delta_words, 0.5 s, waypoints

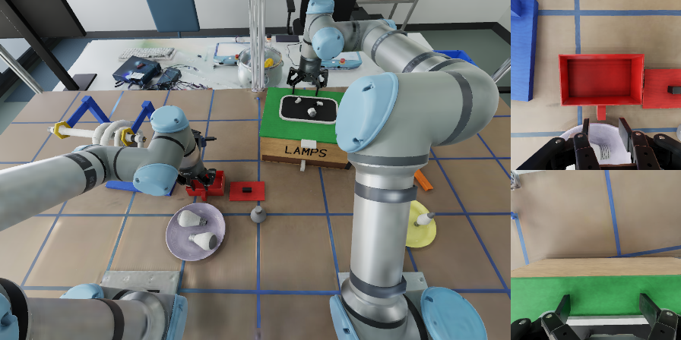R 184 590 759, 0 100 1, 99 0 -15, 88. L -202 653 369, 0 100 0, 100 0 -1, 40. Camera 750, -2 83 55, 100 2 0

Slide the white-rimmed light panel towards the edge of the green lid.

R left 1 down 4 near 8 tipaway 0 L right 0 close 1
